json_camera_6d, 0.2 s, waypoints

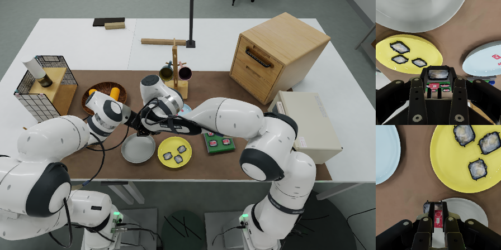R -143 21 1048, -2 53 85, 3 85 -53, 13. L -181 27 1067, 63 40 66, -3 -84 54, 37. Camera 1037, 2 -53 -85
{"right": {"position": [-0.143, 0.021, 1.048], "rotation": [0.999, -0.020, 0.032, 0.034, 0.846, -0.532], "gripper": 0.013}, "left": {"position": [-0.181, 0.027, 1.067], "rotation": [-0.773, 0.363, 0.519, -0.033, -0.841, 0.540], "gripper": 0.037}}

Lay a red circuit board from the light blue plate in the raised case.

{"right": {"position": [-0.148, 0.025, 1.059], "rotation": [0.999, -0.018, 0.030, 0.031, 0.845, -0.533], "gripper": 0.000}, "left": {"position": [-0.181, 0.027, 1.067], "rotation": [-0.774, 0.362, 0.520, -0.032, -0.842, 0.539], "gripper": 0.000}}
